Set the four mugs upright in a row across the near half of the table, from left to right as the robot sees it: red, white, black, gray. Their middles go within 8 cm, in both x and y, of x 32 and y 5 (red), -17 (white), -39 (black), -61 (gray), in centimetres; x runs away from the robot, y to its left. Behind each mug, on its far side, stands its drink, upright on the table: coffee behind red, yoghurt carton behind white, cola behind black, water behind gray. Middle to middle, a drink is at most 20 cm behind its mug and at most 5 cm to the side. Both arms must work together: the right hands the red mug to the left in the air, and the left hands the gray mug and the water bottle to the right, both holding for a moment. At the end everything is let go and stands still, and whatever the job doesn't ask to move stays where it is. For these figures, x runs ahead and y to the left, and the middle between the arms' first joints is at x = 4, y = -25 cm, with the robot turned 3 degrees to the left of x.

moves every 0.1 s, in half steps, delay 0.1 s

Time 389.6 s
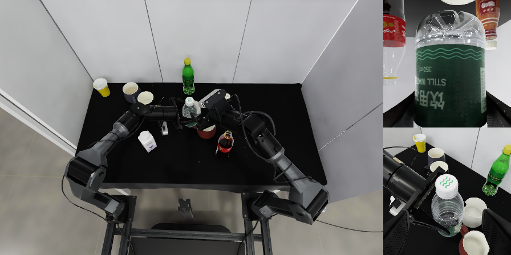C562 R504654352442552562573500568071 L499682363589539523477495597058

L503498497
L503498497
L503498497
L502500494
L502502494
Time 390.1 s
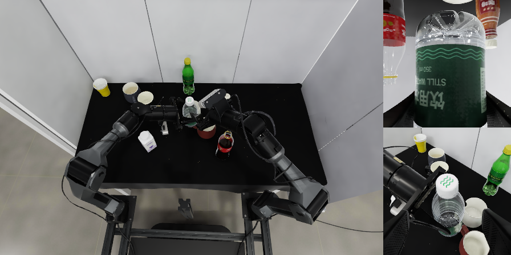C562 R504654352442552562573500569071 L499682363589538523477495597058

L501502496
L501502496
L501502496
L501502496
R481508521 L501502496
R465516537
R462520540
R462522540
R467518536
R471514532
